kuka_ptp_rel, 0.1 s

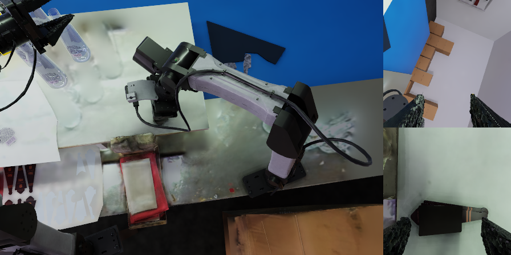R joints 37 106 95 -63 -14 -42, 305 -30 155, 7 35 -93, 99 -17 1, 74. L joints -9 107 113 -19 58 -99, 464 89 419, 37 -92 -13, 36 2 93, 49. Camera 15 -11 851, 27 -12 -96, -35 -93 2

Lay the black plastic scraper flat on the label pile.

R: PTP_REL {A1 -0.09, A2 -1.86, A3 -0.65, A4 -1.46, A5 0.11, A6 -0.14}
R: GRIP(74.8)
L: GRIP(48.5)
